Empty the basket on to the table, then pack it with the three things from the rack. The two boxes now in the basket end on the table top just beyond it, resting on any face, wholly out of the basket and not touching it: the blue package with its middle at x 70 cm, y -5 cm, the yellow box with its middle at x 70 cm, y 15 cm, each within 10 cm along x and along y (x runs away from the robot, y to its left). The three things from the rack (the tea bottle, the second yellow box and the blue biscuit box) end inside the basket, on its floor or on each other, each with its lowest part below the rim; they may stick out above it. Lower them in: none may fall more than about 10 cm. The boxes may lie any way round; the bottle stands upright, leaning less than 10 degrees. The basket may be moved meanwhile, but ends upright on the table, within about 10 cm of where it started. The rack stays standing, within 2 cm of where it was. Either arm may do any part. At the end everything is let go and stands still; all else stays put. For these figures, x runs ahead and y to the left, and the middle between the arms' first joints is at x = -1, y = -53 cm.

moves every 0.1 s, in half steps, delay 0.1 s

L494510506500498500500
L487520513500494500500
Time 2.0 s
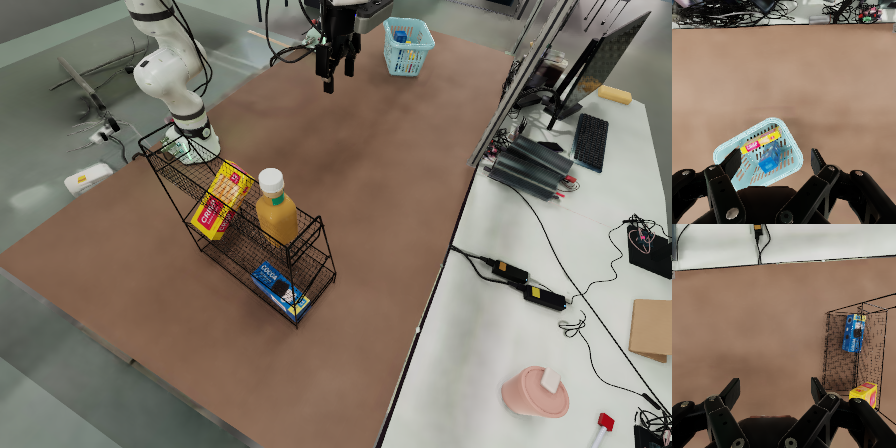C554 R515605420508599494447499415089e405556480 L642605643504600502454503411090e540558704

L470548531499488498500
L452572548498480497500
L429600572496472493500
L408618587496466493500
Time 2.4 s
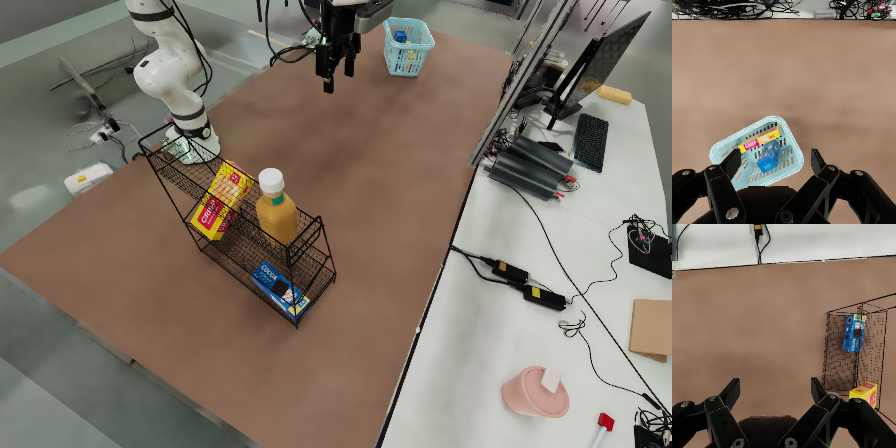C554 R515605420508599494447499415089e405556480 L641612646503600503458504409090e536557706

L394632599493464493500
L386636601493462493500
L384638602492460491500
L385638599492460491500
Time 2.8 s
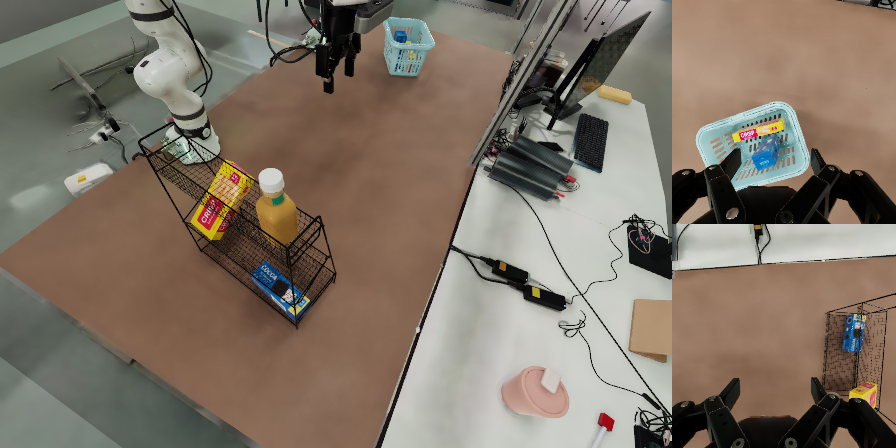C554 R515605420508599494447499415089e405556480 L630631659505600503474505404090e522553714

L386636597491460489500
L389634595491462489500
L398622587491464489500
L407608578491466489500
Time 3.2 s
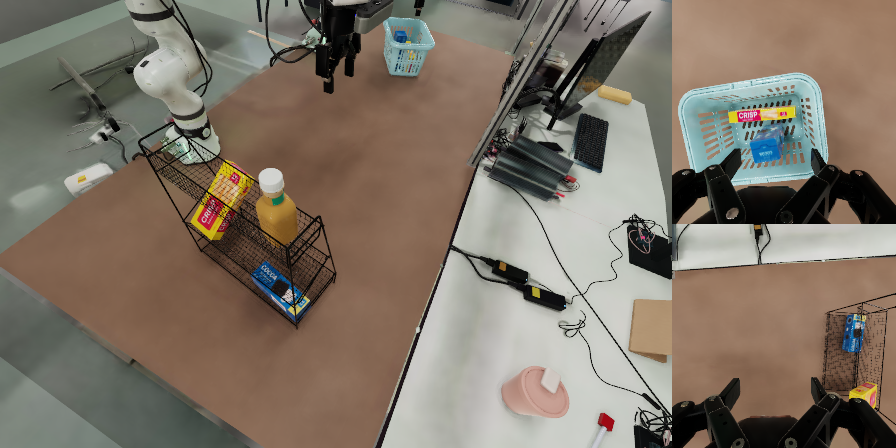C554 R515605420508599494447499415089e405556480 L614655674507600503494504400090e507553722

L430578558492474491500
L448550542492480491500
L470522521493486493500
L485504509494490494500
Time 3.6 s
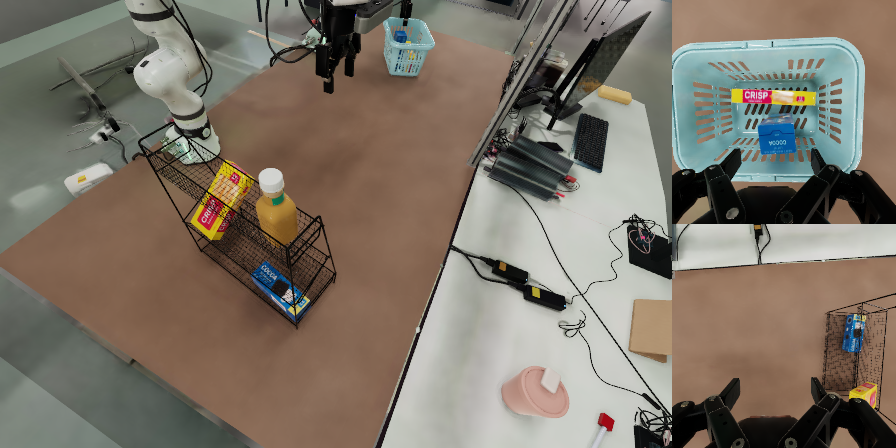C554 R515605420508599494447499415089e405556480 L606666681508600503503502400090e499554725

L494494501494494494500
L499492498495496496500
L499492498495496496500
L499492498495496496500
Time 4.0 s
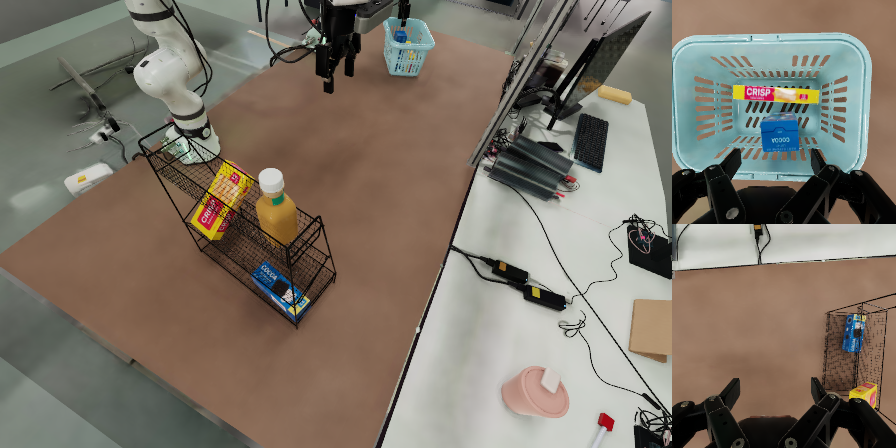C554 R515605420508599494447499415089e405556480 L605666682509600502505501400090e497555725

L499492498495496496500
L499492498495496496500
L499492498495496496500
L499492498495496496500
L499494498497496495500
L498496501
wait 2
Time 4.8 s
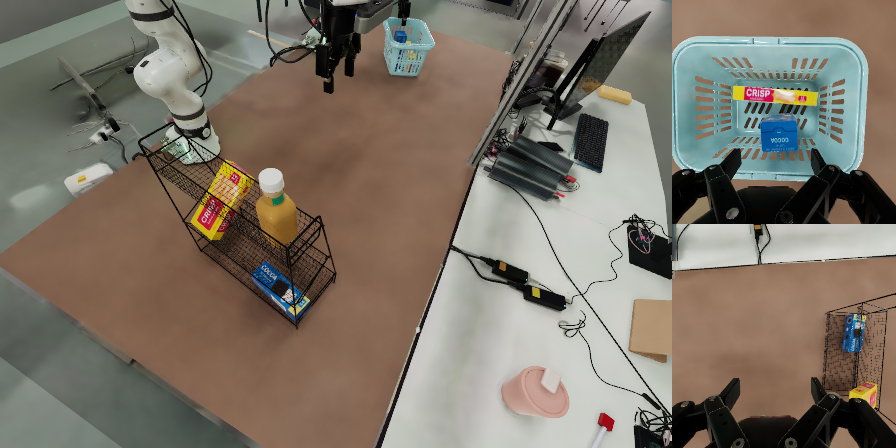C554 R515605420508599494447499415089e405556480 L605666682511599501506500400090e496555726

hold
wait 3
L502510499
L503522498
L508554497
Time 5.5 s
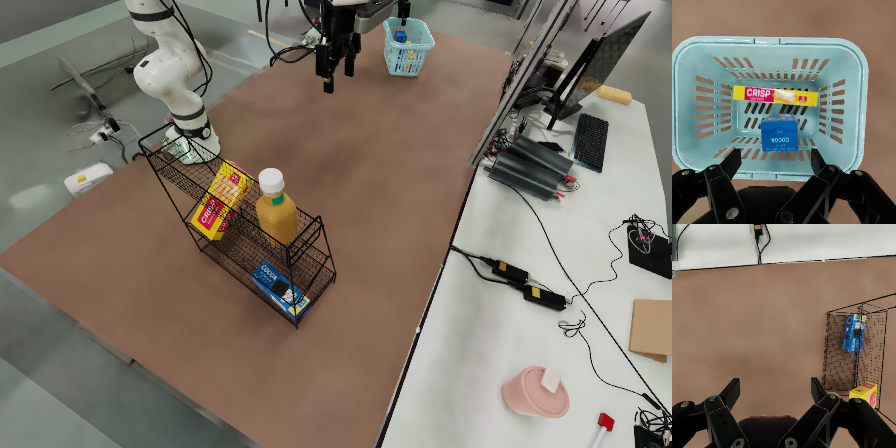C554 R515605420508599494447499415089e405556480 L605666682512599500507499400090e496555726

L512582497501498502500
L515604498
L518614498
L516596499
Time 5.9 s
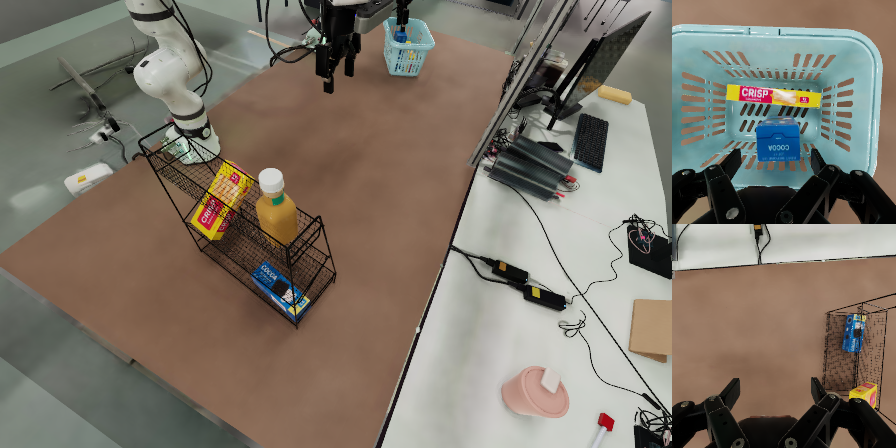C554 R515605420508599494447499415089e405556480 L606675682513599499508498400090e500554724

L515576498
L512546497504500502460
L511522498504502502460
L509508499504502502460
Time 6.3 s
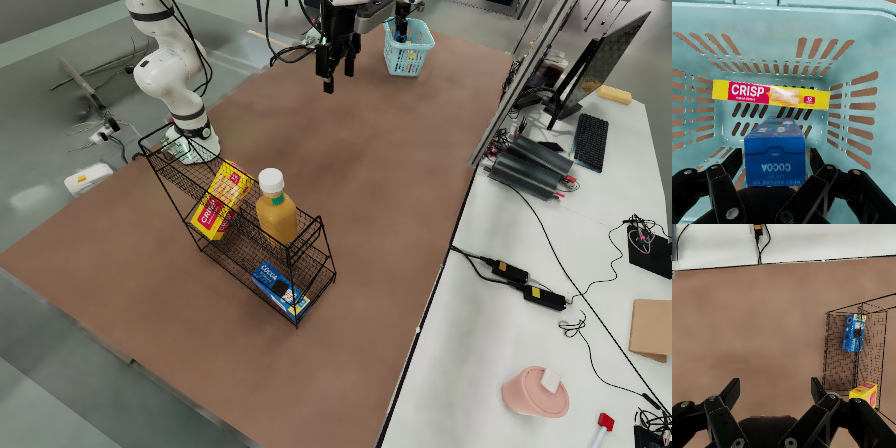C554 R515605420508599494447499415089e405556480 L606686682511599499509498400077e510553720

L509500499503502501460
L509498499503502501460
L507498500503502501460
L507486500504502502460
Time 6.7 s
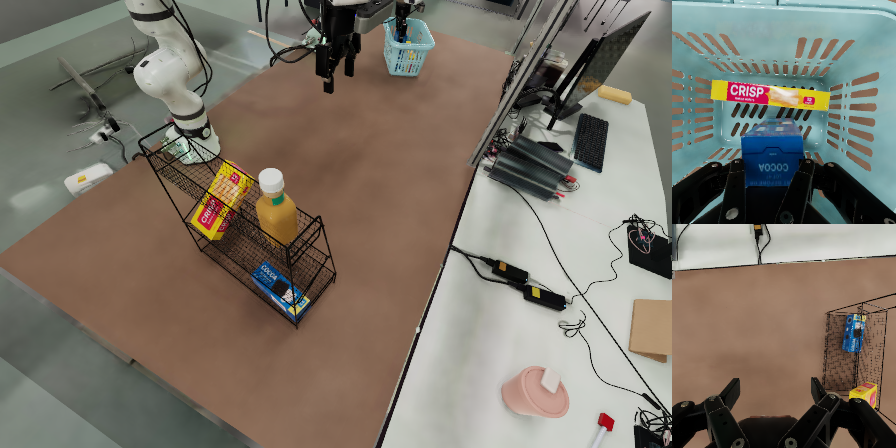C554 R515605420508599494447499415089e405556480 L607686682511599499509498400055e510553720

L507474500504502502460
L506438501504502502460
L504404500
L503358501
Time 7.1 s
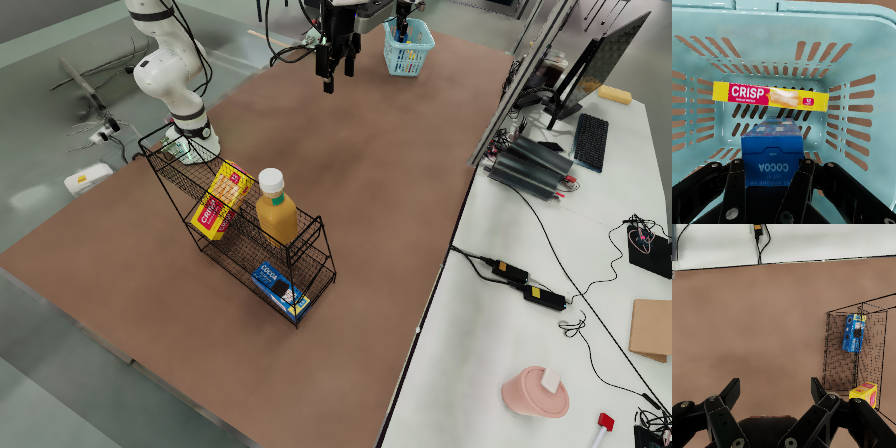C554 R515605420508599494447499415089e405556480 L607682682511599500509499400055e507553721

L500326500
L497306499
L494300499
L491320496
